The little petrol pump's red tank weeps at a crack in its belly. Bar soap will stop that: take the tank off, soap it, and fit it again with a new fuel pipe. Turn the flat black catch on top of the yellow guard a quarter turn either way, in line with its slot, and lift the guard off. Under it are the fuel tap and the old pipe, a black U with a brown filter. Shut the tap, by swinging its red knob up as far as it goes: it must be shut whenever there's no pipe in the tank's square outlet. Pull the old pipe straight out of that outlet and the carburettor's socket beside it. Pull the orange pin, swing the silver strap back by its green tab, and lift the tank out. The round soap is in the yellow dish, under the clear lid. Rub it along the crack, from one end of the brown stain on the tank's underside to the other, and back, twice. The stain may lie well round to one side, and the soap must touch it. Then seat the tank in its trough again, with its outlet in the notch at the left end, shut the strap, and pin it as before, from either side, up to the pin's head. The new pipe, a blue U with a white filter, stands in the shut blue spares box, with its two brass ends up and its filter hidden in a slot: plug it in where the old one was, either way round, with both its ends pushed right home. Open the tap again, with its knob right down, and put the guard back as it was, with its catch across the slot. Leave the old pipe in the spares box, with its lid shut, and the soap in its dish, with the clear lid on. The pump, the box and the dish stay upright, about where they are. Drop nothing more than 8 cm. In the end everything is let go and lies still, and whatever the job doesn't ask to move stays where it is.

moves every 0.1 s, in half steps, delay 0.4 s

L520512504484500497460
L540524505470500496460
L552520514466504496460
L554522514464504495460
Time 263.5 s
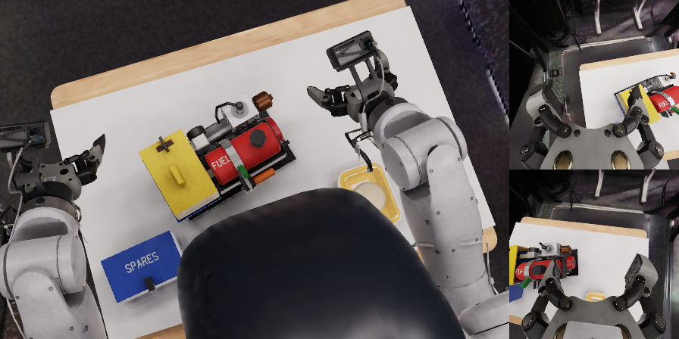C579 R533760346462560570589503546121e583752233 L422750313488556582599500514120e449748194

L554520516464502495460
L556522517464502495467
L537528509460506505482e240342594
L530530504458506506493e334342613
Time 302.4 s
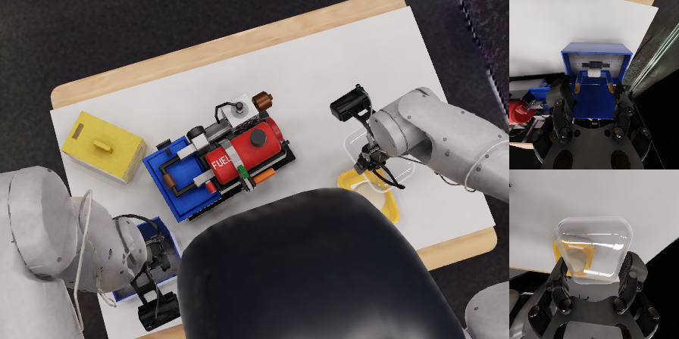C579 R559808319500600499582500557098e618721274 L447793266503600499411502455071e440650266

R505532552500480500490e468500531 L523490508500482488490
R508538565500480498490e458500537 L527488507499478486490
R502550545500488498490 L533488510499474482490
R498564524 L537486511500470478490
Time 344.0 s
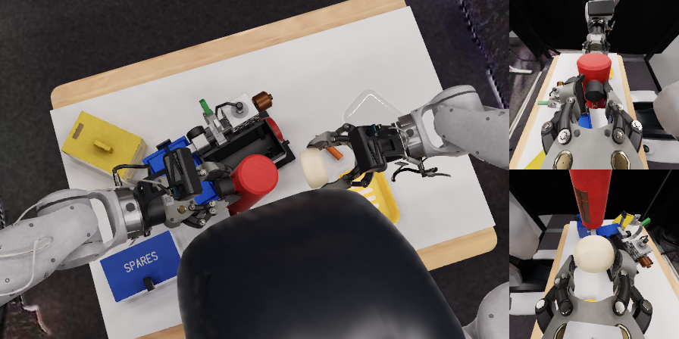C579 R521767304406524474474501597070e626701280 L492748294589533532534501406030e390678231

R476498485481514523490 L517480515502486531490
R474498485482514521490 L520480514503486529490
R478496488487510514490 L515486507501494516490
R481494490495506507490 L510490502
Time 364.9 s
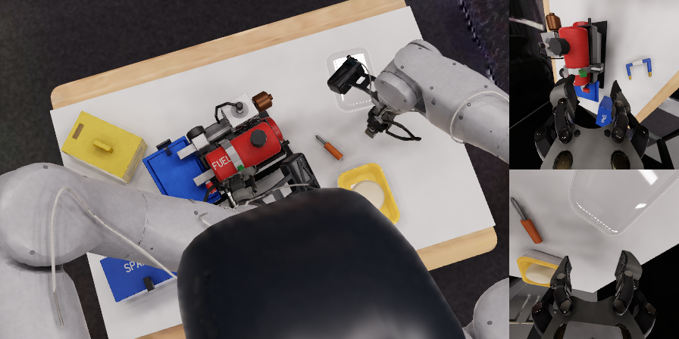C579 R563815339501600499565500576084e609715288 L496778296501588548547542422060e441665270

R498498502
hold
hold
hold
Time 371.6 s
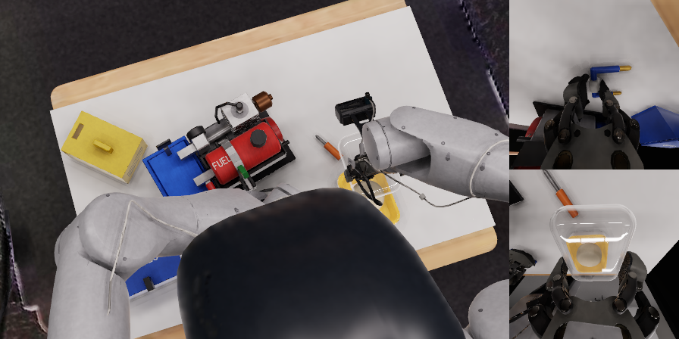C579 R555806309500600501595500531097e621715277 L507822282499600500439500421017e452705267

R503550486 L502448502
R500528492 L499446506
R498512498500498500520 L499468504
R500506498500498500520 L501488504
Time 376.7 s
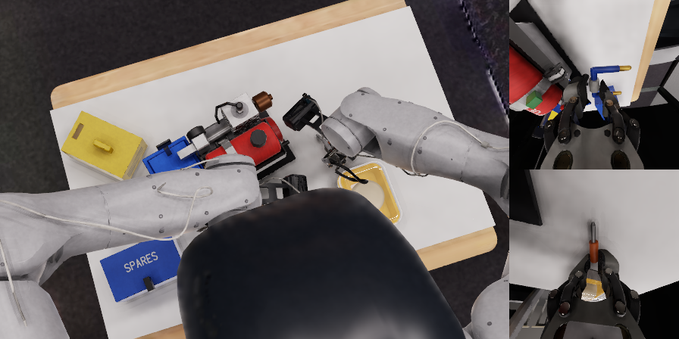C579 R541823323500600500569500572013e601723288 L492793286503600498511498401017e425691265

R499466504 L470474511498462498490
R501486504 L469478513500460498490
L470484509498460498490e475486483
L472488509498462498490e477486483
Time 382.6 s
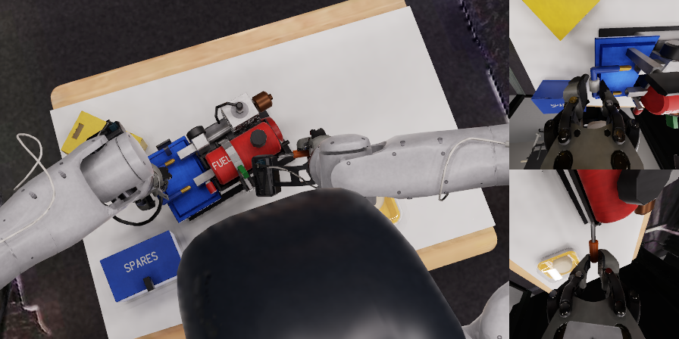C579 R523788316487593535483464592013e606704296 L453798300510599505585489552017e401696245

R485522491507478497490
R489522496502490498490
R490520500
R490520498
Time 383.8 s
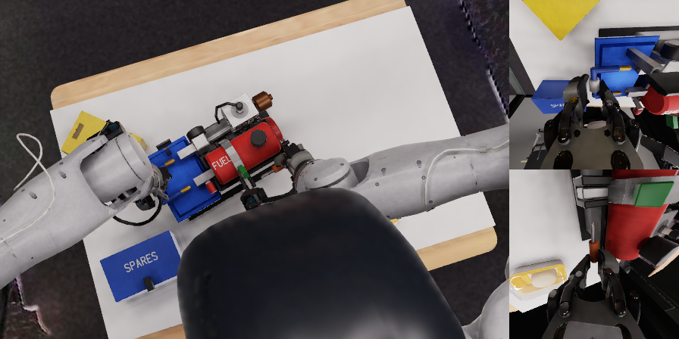C579 R513795314476589540455454576013e600707298 L453798300510599505585489552017e401696245

hold
R497502495 L506498503
R491500492 L509498506
R493500493 L511498504502500502490
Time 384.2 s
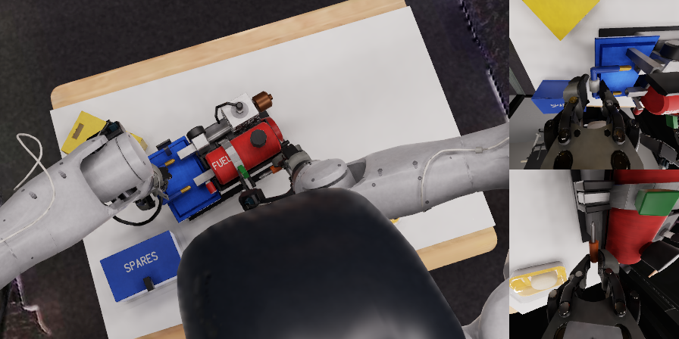C579 R513796314476589540455454576013e599708298 L453798300510599505585489552017e401696245

R491500492 L511498506e511484518
R491500492 L515498505e514478523
R491500494 L505496507
R491500494 L505498507
R491498496 L511498508
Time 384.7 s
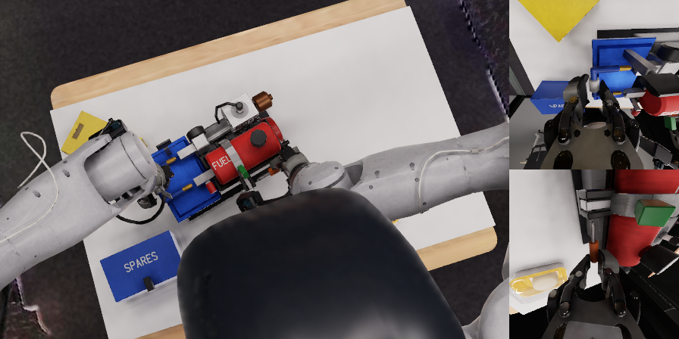C579 R511796313476588540455453576013e598708298 L454798301509599505585490552017e402696246

R493498497 L509498506e512478521
R491500494 L513498507e516474523
R491500492 L511498506
R493500495 L507498505
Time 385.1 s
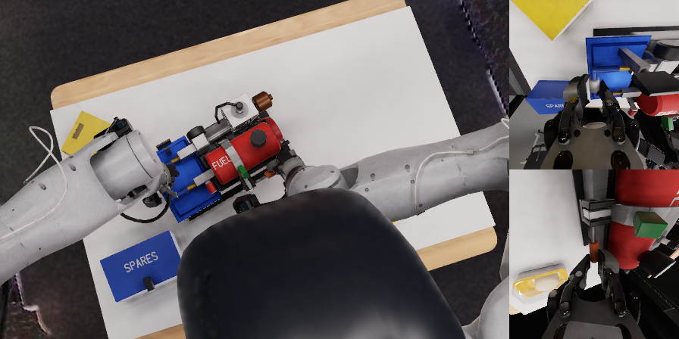C579 R510796311476588540454453576013e596709298 L456798302508600505585490552017e404693249

R493502495 L507498505
R489502492 L511498506e517478519
R493500495 L509498504e516474521
R493500495 L505498505
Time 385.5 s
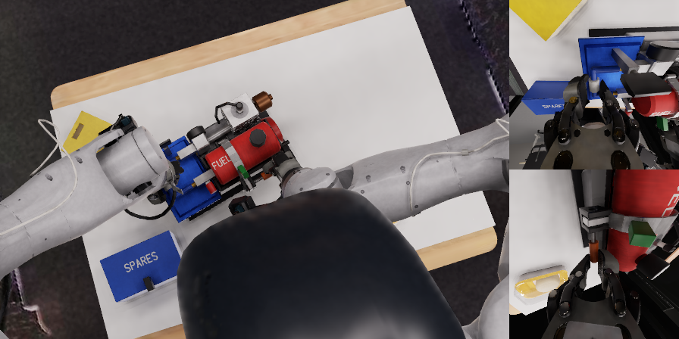C579 R508796311476588540455453576013e595710299 L458798303508599506585490552017e406690252

R491500494 L509500506
R493500495 L509498504
R500500500 L500500500
R500500500 L500500500500500500490
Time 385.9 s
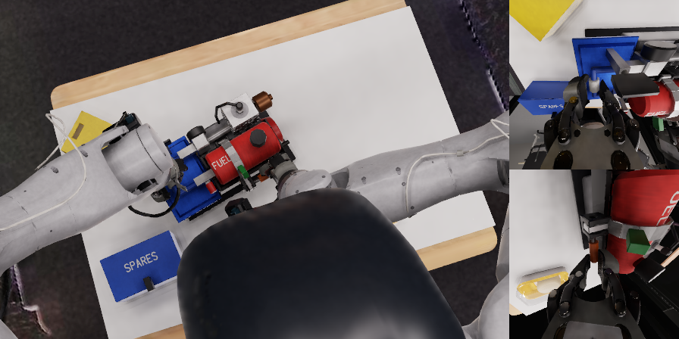C579 R507796310476588540455453576013e593710299 L459798304509599506585490552017e409688255

hold
hold
hold
hold
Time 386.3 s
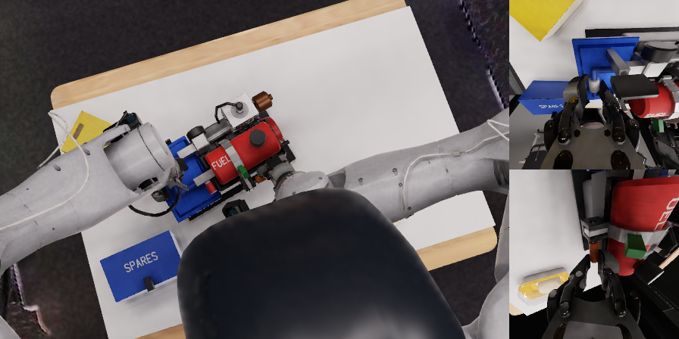C579 R506796309476588540454453576013e592711299 L459798304508600505585491552017e409688255

R494500497
R491500494
R491500494
R491500494
R489500494
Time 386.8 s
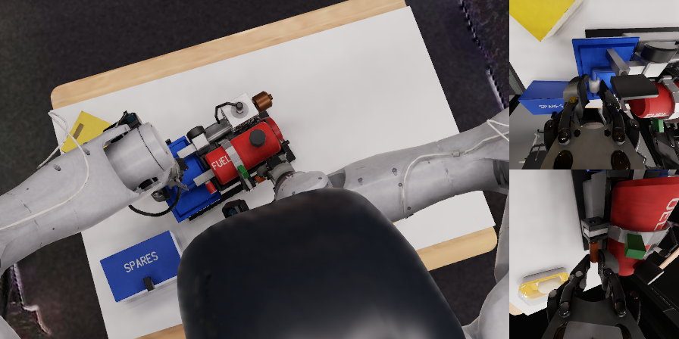C579 R505796309476588540455453576013e592711299 L459798304508600505585491552017e409688255

R491500494
R500500500500500500490
hold
hold
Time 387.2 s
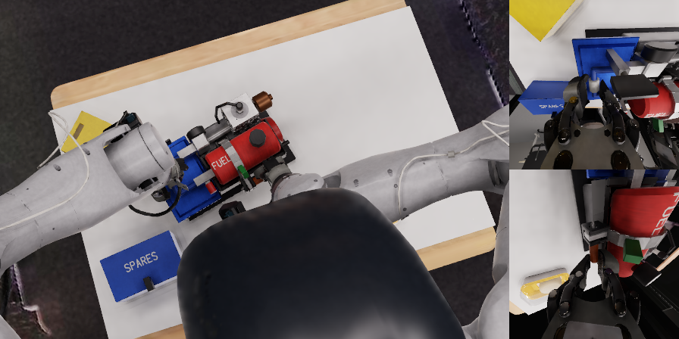C579 R504796308477589541455454576013e591712299 L459798304508600505585491552017e409688255

hold
R498500500500500500514
R498500500500500500509
R500500500500500500507
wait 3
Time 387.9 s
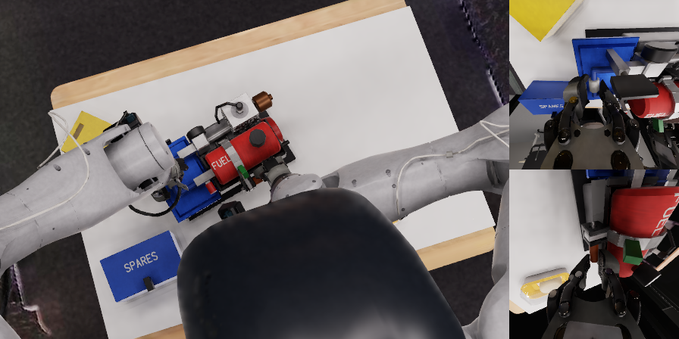C579 R504796308478589541455454576018e590712299 L459798304508600505585491552017e409688255

R506476489 L502500500500500500514
R512452478 L502500500500500500513
R529440489498500500500 L500500500500500500511
R546442507494500499500 Le510478512
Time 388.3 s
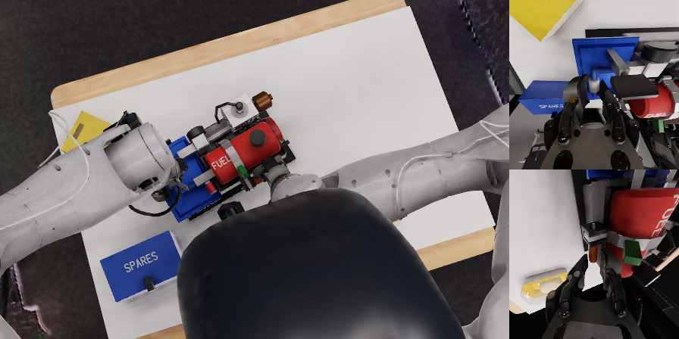C579 R504796308478589541455454576022e590711299 L459798304508600505585491552017e409688255

R538460515 Le514474515
R540472528494500497519 L495476503
R551478532489498494519 L500456502
R555476543493502495512 L502452502
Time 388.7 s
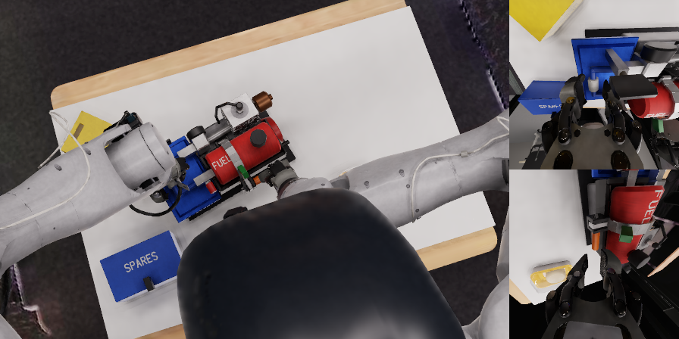C579 R507790305478589539454455577022e593709299 L460798304508600505585491552029e409688255

R555476541493502495500 L527456499503500496500e507456507
R560476540491500494500 L550460491503500494500e517456515
R555476541493502497500 L551464489
R548480537494502497500 L553468488503502496470
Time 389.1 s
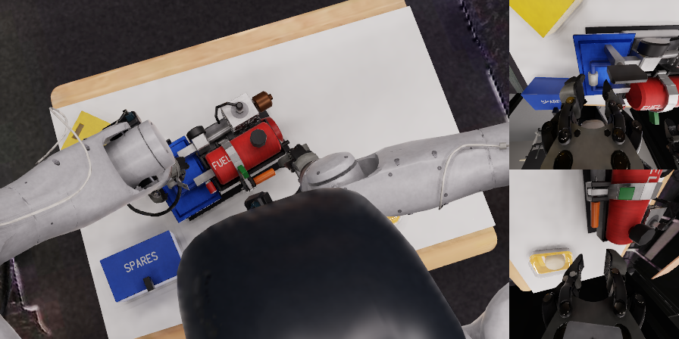C579 R518783309481593532452463579039e604701297 L460793304507600505585491552029e410682257

R543482532494502497500 L563466489503502494470
R535484529496502497500 L561470489503502493483e527466517
R519490520 L559490489503502494500e536470523
R506494509 L549508489502504498500
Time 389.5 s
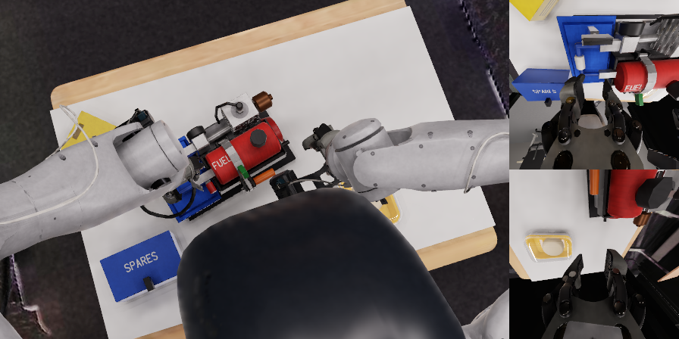C579 R527780315484595526451469581040e613696294 L467787302510599506584489552029e412676258

L534528490
L515538495
L487530492e511496506
L473518483e498482498
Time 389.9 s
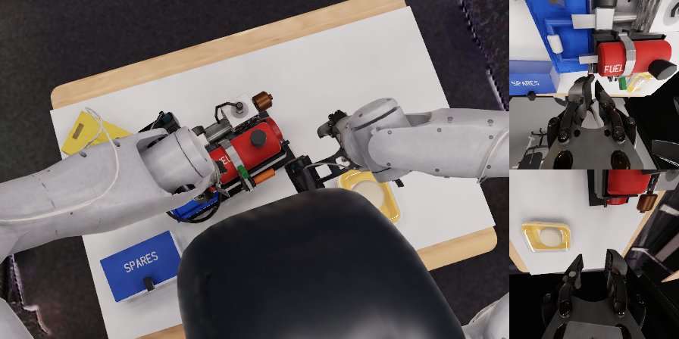C579 R534778319486596523451473583040e617693291 L480783300514599509584483551000e417672262

L463512481
L465514481
L467518480
L469520480
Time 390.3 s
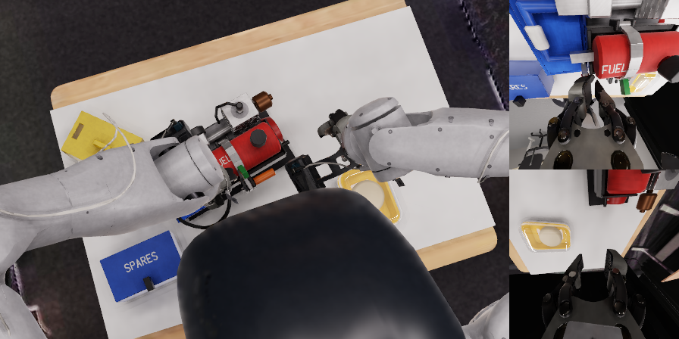C579 R534777319486596523451473582040e617693291 L482789298516598508584482551000e420675263

L475526481
L481532484
L492526490
L497520493
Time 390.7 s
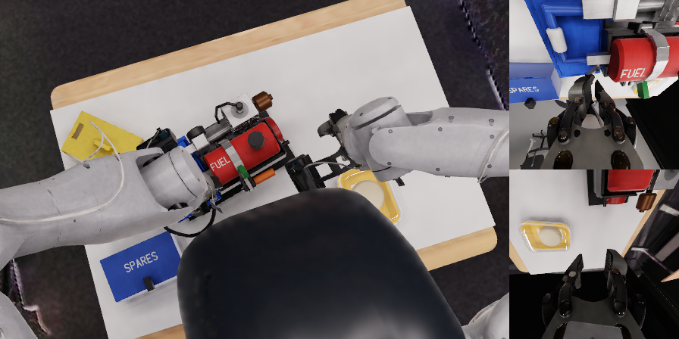C579 R534777320486596523450472582040e617693291 L476791295515598509585482550000e417674262

L500510498
L500508498
L496486497
L494470497
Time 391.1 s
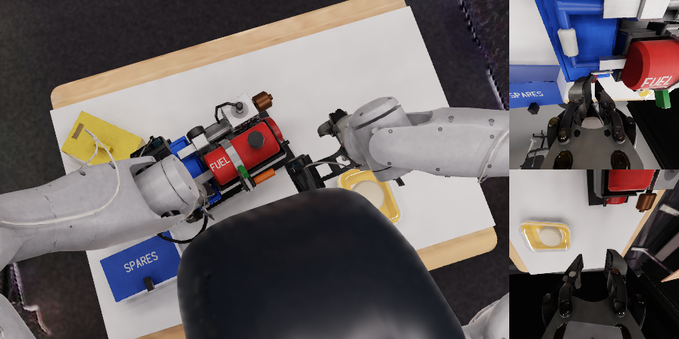C579 R534777320486596523450472582040e617693291 L473796293515598509584483551000e416676261

L494462497
L494468501
L492474500
L490478500
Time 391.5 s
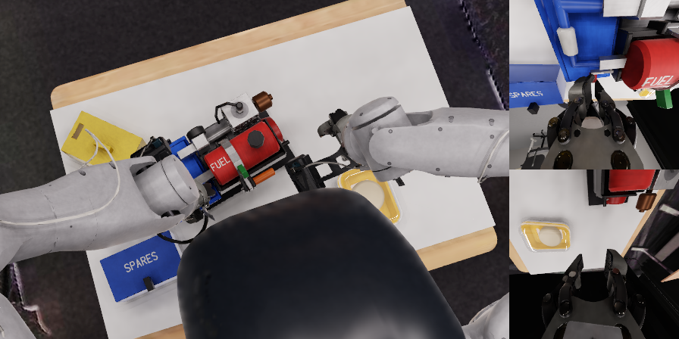C579 R534777320486596523450472582040e617693291 L473795293515599508584483551000e415675261

L492482499
L492484499
L492486499
L490486498
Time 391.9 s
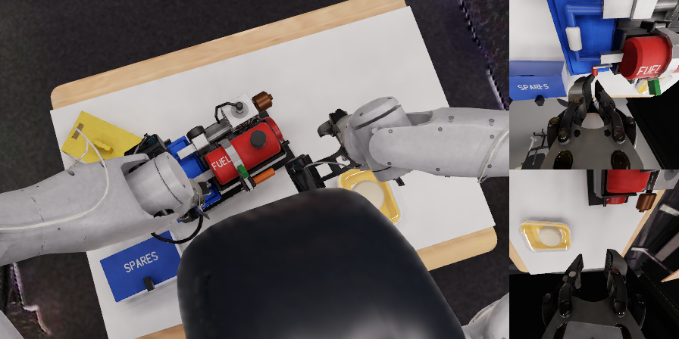C579 R534777320486596523450472582040e617693291 L472789293515598508584483551000e413671259

L492488499
L494492499e502486498
L498496500e504488501
hold
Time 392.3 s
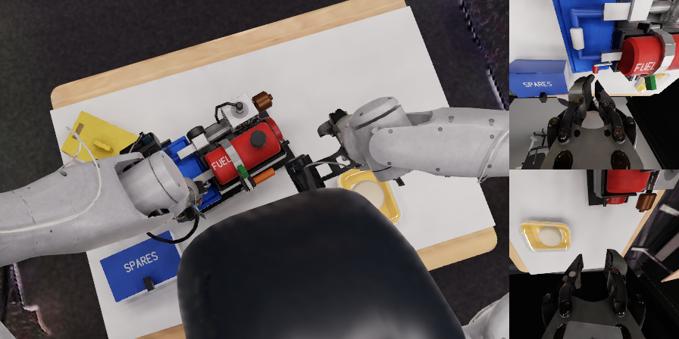C579 R534777320486596523450472582040e617693291 L471787293515598508584482551000e412669258

hold
hold
hold
L477500514504514503540
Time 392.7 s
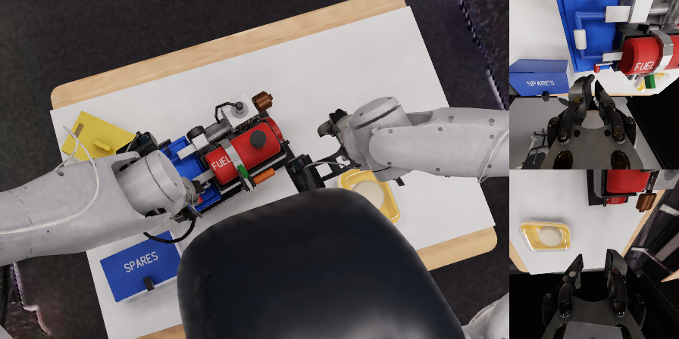C579 R534777320486596523450472582040e617693291 L470786293515599508584483551000e412667258

L454500530507528505540
L435500543509532508538
L433500544508534510519
L454500530507520507507
L456500528507520507500
L447502533507530507500
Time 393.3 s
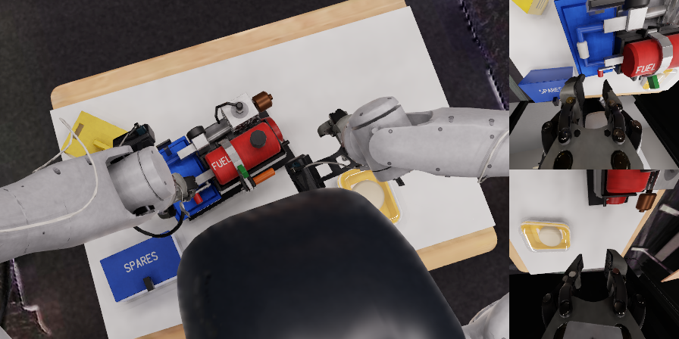C579 R534777320486596523450472582040e617693291 L464786296515598509591483538035e413665257

L454500530505520507500
L454500530505520507500
L449502535507532505500
L454502528505520507500
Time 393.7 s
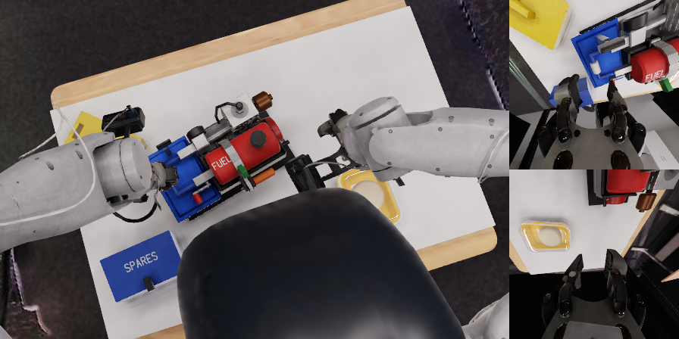C579 R534777320486596523450472582040e617693291 L455786302513599511597485518047e414662258

L454504528505520507500
L449508535507530507500
L454508526507520507500
L462514519505518505500
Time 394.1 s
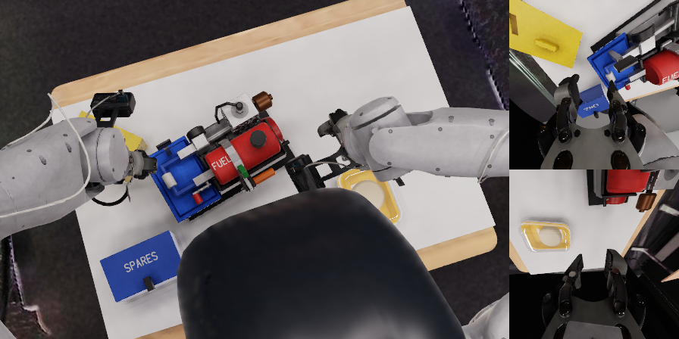C579 R534777320486596523450472582040e617693291 L445786309511599513599489500047e415661258

L463516524503522505500
L456516526505520507500
L475510516504512503500
L480510510502510502500
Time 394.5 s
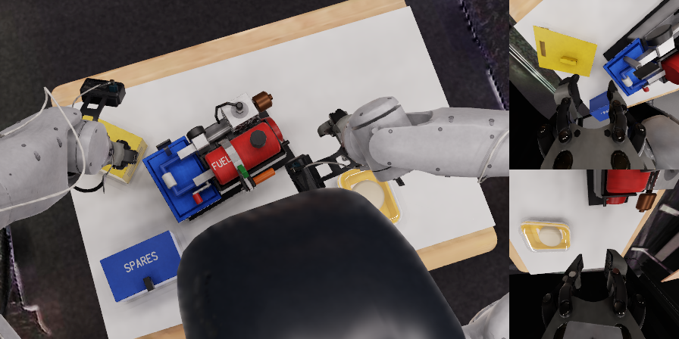C579 R534777320486596523450472582040e617693291 L437787314510598516598493483047e416661259

L479508512502510502500
L480508510504510503500
L482508509502508502500
L487508506502506502500
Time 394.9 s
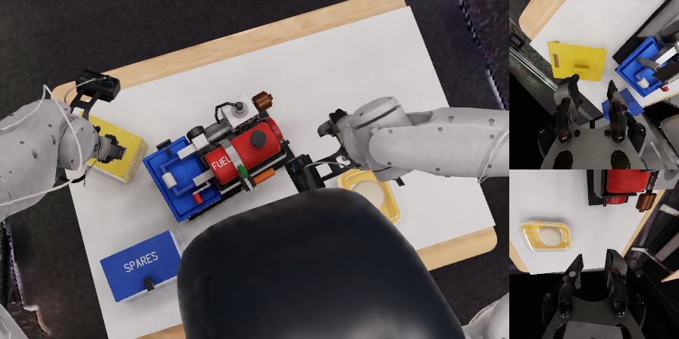C579 R534777320486596523450472582040e617693291 L431789318509598517596496471047e417664260

L486508508502506502500
L489508506502506500500
L486506508502506502500
L491504504
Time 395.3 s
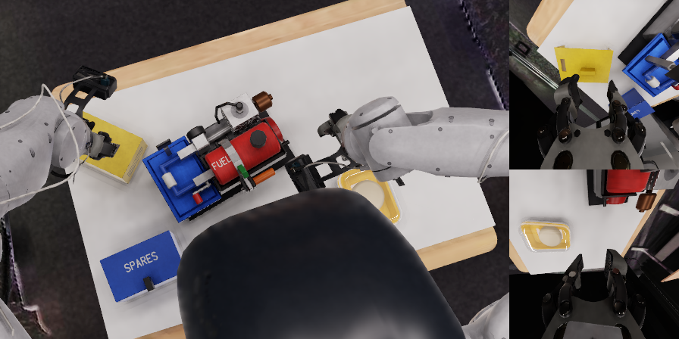C579 R534777320486596523450472582040e617693291 L428790321509598518593498464047e417666261

L496504501
L498504498
hold
hold
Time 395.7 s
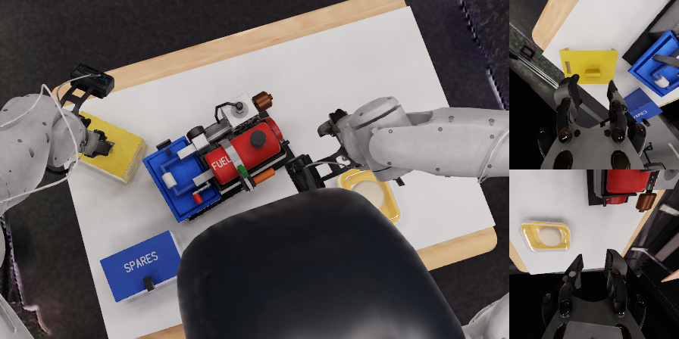C579 R534777320486596523450472582040e617693291 L425791322508598519592500460047e417667261

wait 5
L500530502500502500500
L500560502
L503552496
L503546496
L500544502500502500500
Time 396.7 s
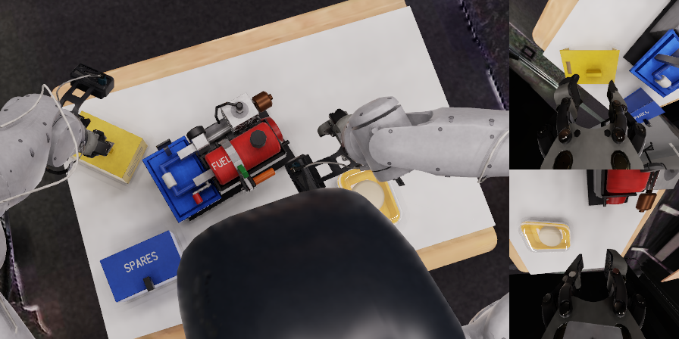C579 R534777320486596523450472582040e617693291 L425792322508598519591500460047e417668261

L503536496
L502516498500500500460
L502502502500500500460
L502500502500500500462
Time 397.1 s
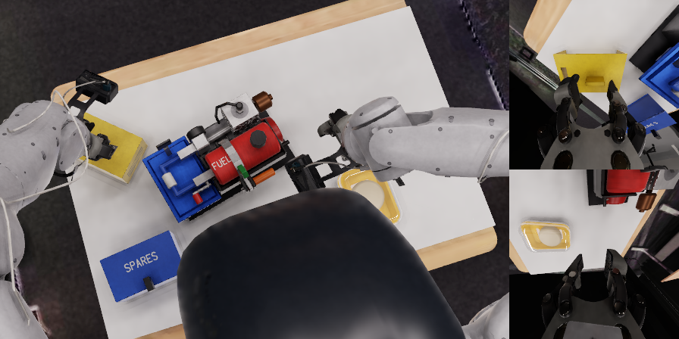C579 R534777320486596523450472582040e617693291 L425802323508598519591500459047e419676263

L502500500500500500462
L502500500500500500462
L502480500
L502460500
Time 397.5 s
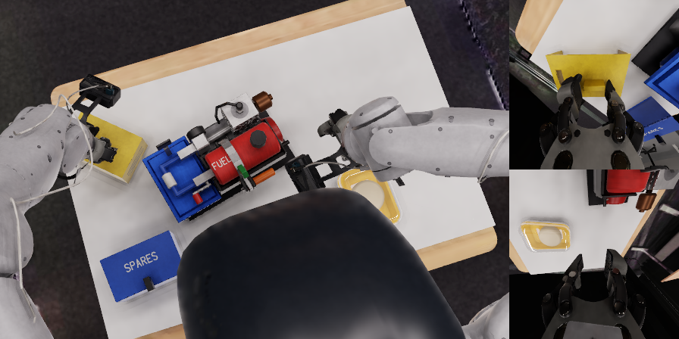C579 R534777320486596523450472582040e617693291 L425805322509598518591500458038e420680263

L497444504
L497442506
L499466504
L499486504
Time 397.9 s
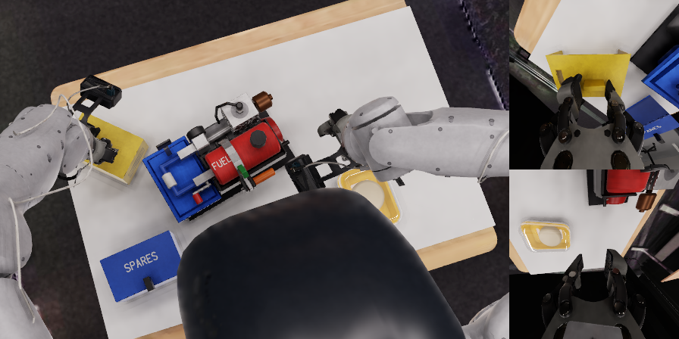C579 R534777320486596523450472582040e617693291 L425803322509598518591499458038e419678263

hold
hold
L497496504
L497496504
